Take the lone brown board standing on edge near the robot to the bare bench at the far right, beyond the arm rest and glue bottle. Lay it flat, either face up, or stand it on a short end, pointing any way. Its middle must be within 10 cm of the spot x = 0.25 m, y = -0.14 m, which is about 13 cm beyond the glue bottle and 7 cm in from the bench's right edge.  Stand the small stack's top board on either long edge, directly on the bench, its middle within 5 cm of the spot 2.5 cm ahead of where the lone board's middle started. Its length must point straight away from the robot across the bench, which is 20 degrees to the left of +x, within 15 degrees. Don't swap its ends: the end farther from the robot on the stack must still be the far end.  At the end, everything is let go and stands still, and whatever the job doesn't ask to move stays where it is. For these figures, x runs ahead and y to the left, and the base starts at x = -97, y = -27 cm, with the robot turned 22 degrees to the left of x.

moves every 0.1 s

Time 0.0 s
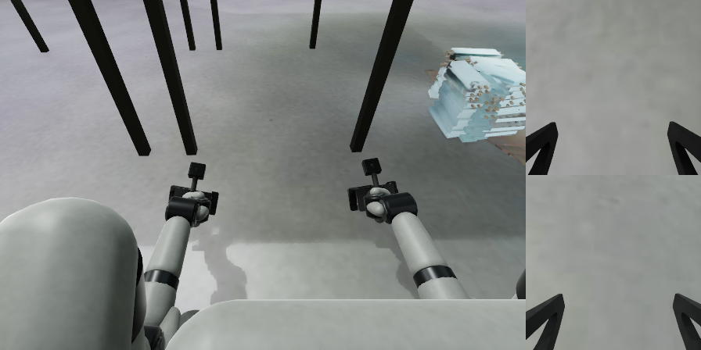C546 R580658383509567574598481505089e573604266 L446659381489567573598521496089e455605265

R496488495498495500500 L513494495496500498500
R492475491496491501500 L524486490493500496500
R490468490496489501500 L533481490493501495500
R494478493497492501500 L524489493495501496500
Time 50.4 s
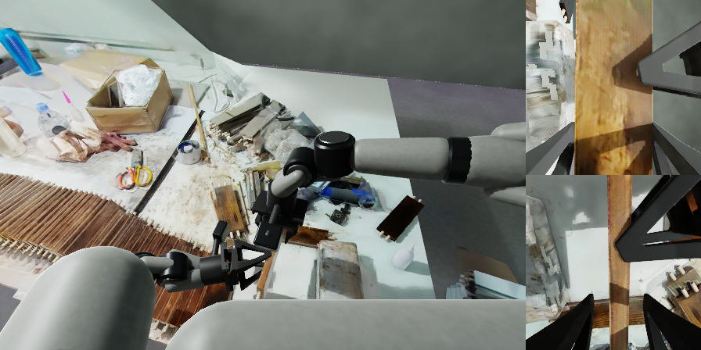C546 R506628324494598482405500531040e588549297 L503633314598500518500400500059e434600236

R499507499
R499506498
R500503499500499500494
R499501500500499500494
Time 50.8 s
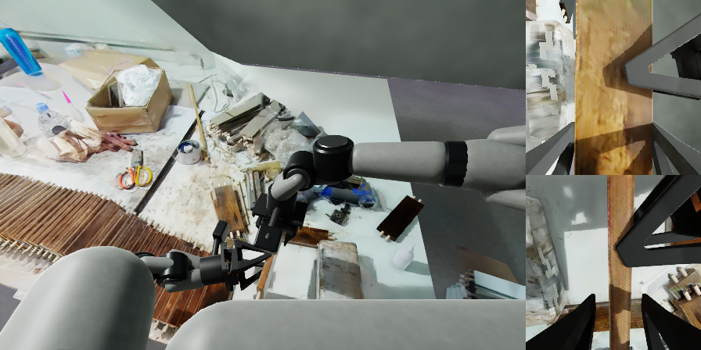C546 R506630324494598482405500530036e587550297 L503633314598500518500400500059e434600236

R499500500501499500488
R499499500501499500488
R499499500501499500488
R500500500501499499488
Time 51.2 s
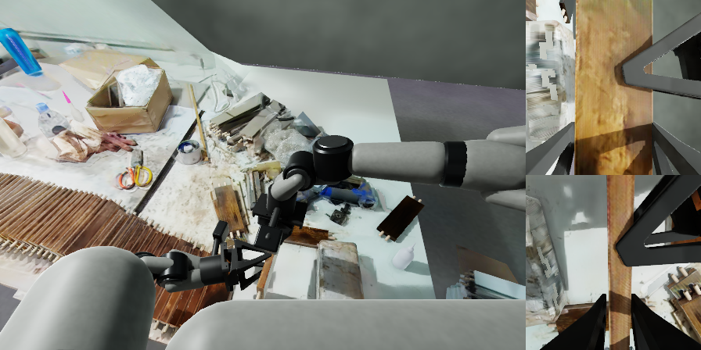C546 R506631324494598482405500530017e587550297 L503633314598500518500400500059e434600236

R500500500501499499489
R500499499500499500492
R499499499500499500495
R500499499500499499495
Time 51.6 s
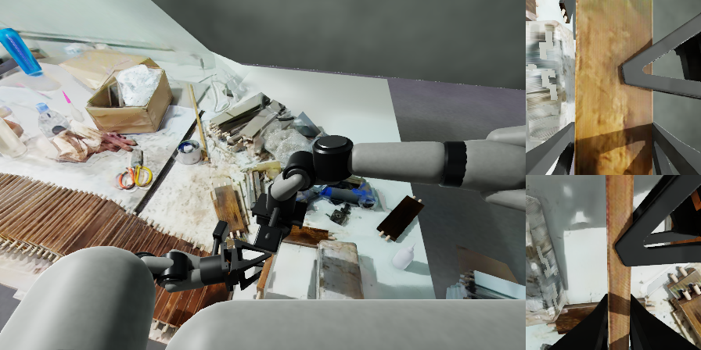C546 R506631324494598482405500530014e587550297 L503633314598500518500400500059e434600236

R500499499500499500504
hold
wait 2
L500499500500500500520
L500499500500500500520
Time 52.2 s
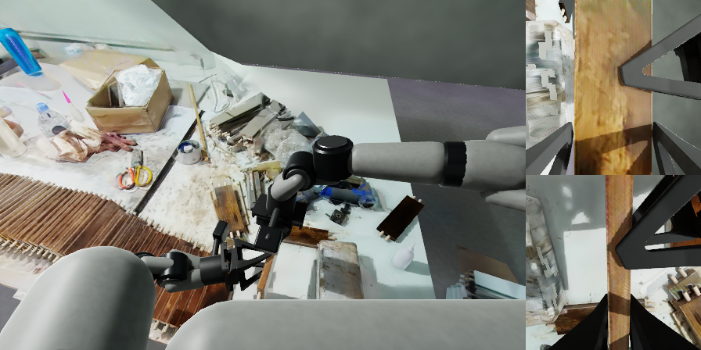C546 R506631324494598482404500530014e587550297 L503633314598500518500400500070e434600236

L500499500500500500514
R500498501
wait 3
L487499505500500501509
L473499509500500501509
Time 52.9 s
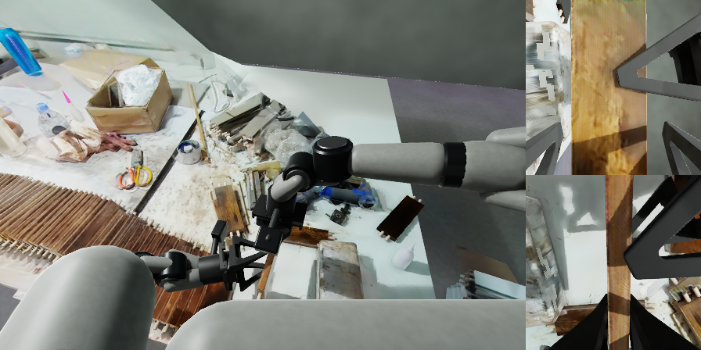C546 R506631324494598482404500529014e587550297 L501632315598499519498400500083e433600236

L463498512500500502509
L463496511501500502506
L476497507
R500513501 L476494507e483482510
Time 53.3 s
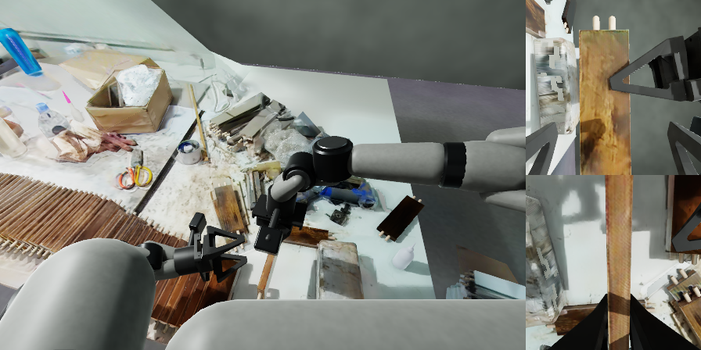C546 R506631324495598483404500529014e587551297 L488630319598499519499400499089e427595240

R499527500 L472489508e479478512
R498528498 L472490509
R496529494 L486494505
R495529498 L495498501
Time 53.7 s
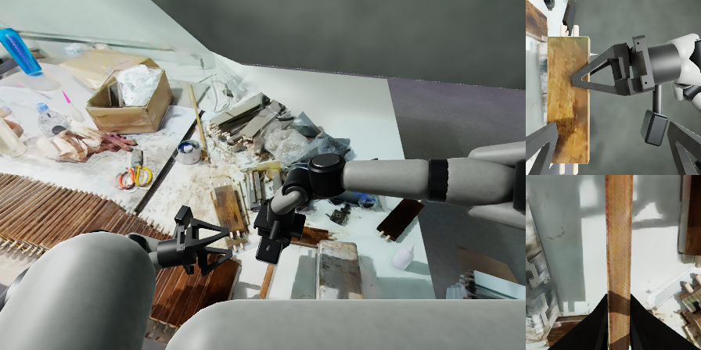C546 R507643325496598483405501530014e584557297 L481627322598500518500400499089e422590243

R495526498
R495522496 Le494492503
R494517497 L498499501e494491504
R495514497
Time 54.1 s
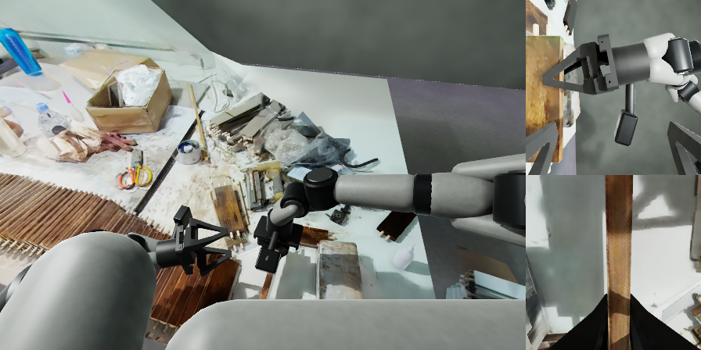C546 R506652325496598483405501530014e581562297 L481627321598500518500400499089e421588244

R496511497
R496509497
R496507498
R496504498
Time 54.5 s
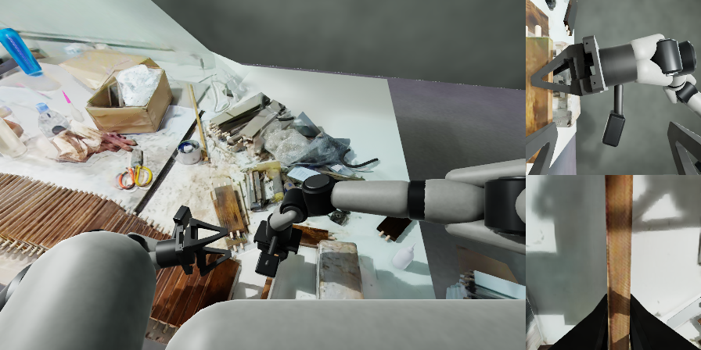C546 R506656324496598482405501530014e580564297 L480628321598500518500400499089e421588244

R496504498
R496505498
R497507498 Le496494503
R497505498 Le496494503
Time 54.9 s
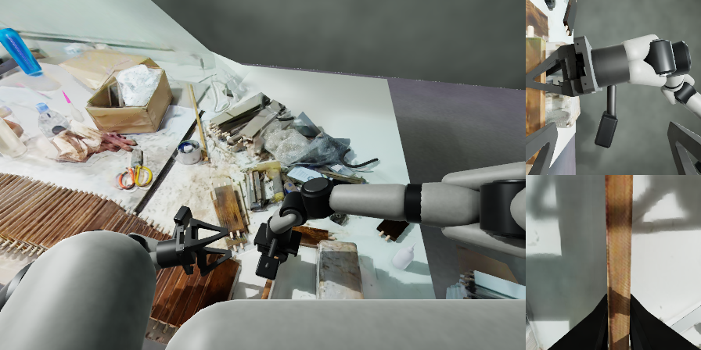C546 R506659324496598483405501530014e579565297 L481628322598500519500400499089e420587244

R496501498
R497500499
R497500499
R498500499
R498500499
R498500499
R498500499
R498500499
R498499499
R498499499
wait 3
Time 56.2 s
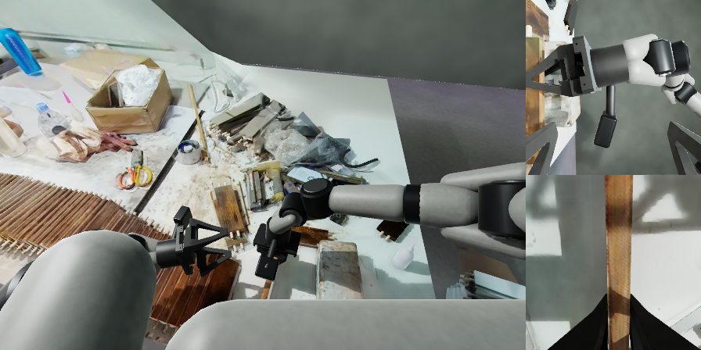C546 R506659324495598483404500530014e579566297 L481628321598500518500400500089e420587244

R499499499500500500528
R499499499500500500528
R500499499500500500518
hold
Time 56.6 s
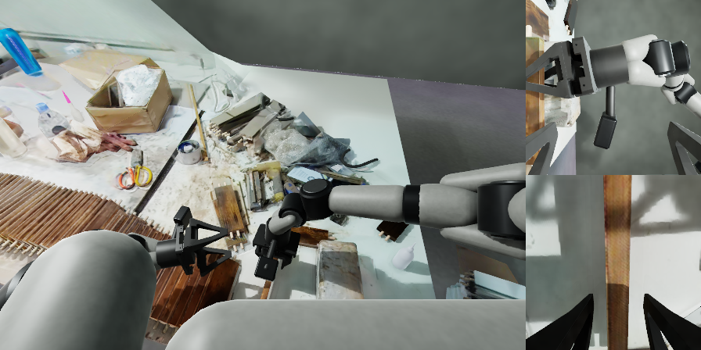C546 R505659324495598482404500530040e579566297 L481628321598500518500400500089e420587244

hold
hold
hold
R500485500500500500512
R500472500500500500512
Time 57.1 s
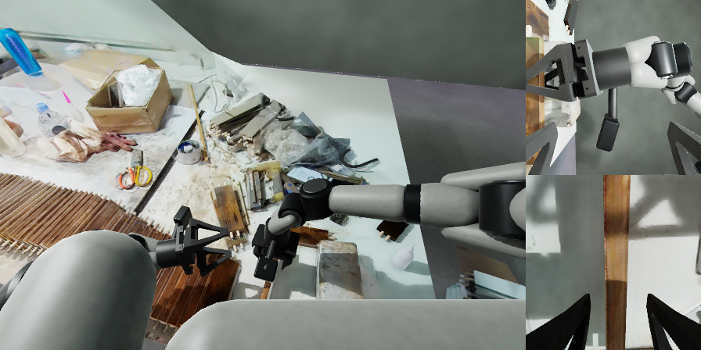C546 R505658323494598483404499529046e579566297 L481628321598500518500400500089e420587244

R501457502501500499511
R506451504501501498506
R506447503500501499506
R505446504
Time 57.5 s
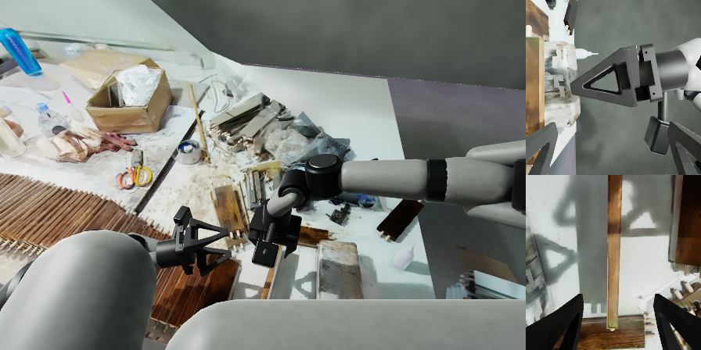C546 R504638322494598483404499527058e585555297 L481628321598500518500400500089e420587244

R504466506
R504487506
R504499500
R504500499
R503500499
R503500499
R504499499
R503499499
R503499499
R503499499
R503499499
R503499499
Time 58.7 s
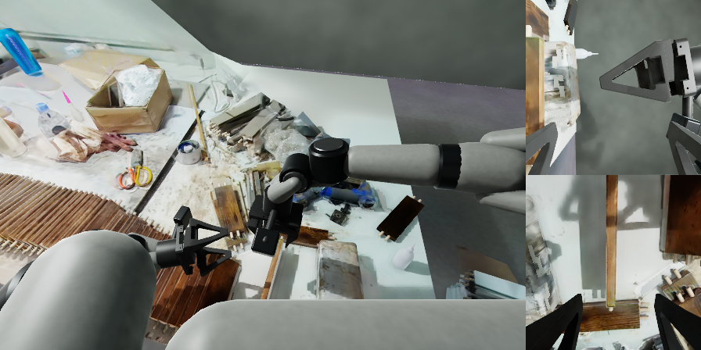C546 R504631324494599484404498527058e586551297 L481628321598500518500400500089e420587244

R503499500
hold
hold
hold
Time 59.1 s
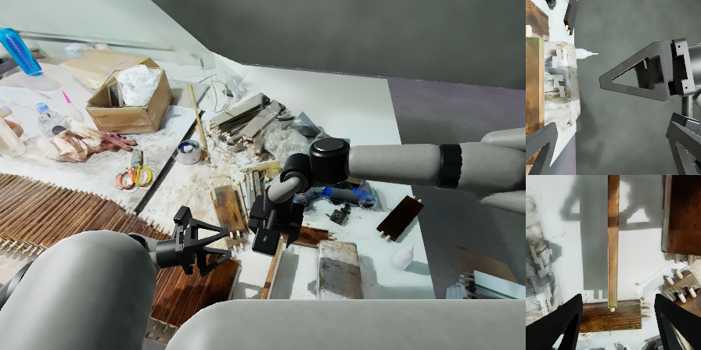C546 R505631324494598484404499528058e586551297 L481628321598500518500400500089e420587244

hold
hold
hold
hold
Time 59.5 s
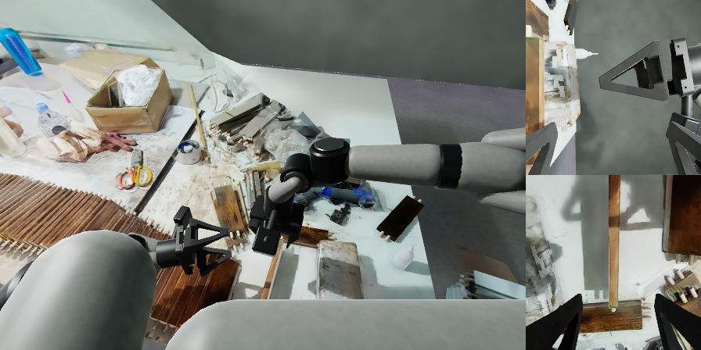C546 R505632324494598483404499528058e586551297 L481628321598500518500400500089e420587244

hold
hold
hold
hold
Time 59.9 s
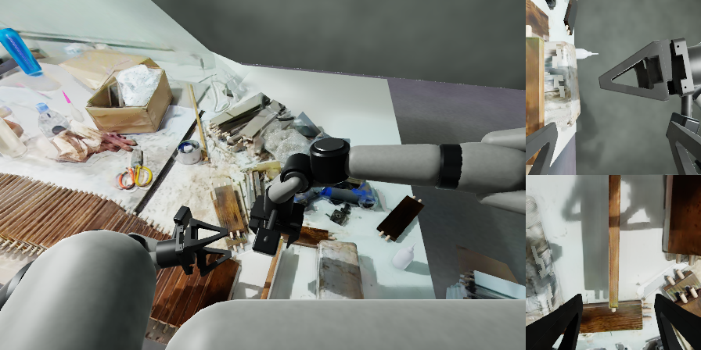C546 R505632324494598483404499528058e586551297 L481628321598500518500400500089e420587244

done
